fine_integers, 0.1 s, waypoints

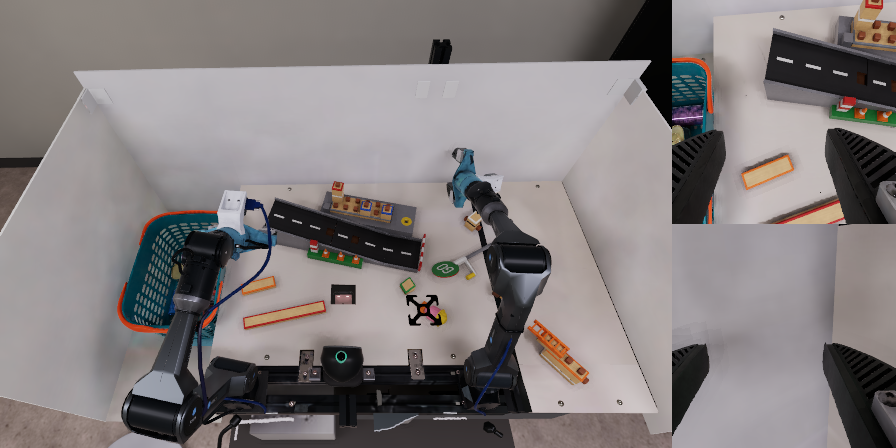R 581 -301 131, 85 2 -53, -53 6 -85, 80. L 282 253 258, 64 -6 -77, -10 -100 -1, 68. Camera -196 35 1006, 56 2 -83, 0 -100 -2
58138,-30070,13117,-15521,16315,-8414,8023,28205,25257,25795,29256,-1463,10587,6835

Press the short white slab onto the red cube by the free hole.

58102,-29895,14453,-16138,15626,-10292,8108,28215,25320,25773,29255,-1389,10561,6966
